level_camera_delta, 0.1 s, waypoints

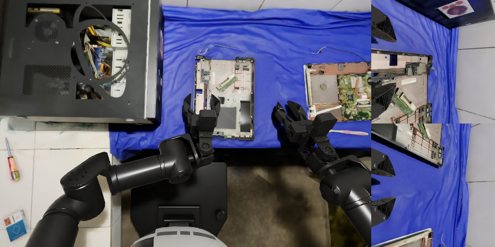R 394 786 141, -11 61 78, 99 0 13, 36. L 80 785 174, 3 50 87, 100 0 -4, 74. Camera 843, 3 100 8, 100 -3 0

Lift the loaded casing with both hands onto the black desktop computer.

R448504518508509500501 L499501500500501500501
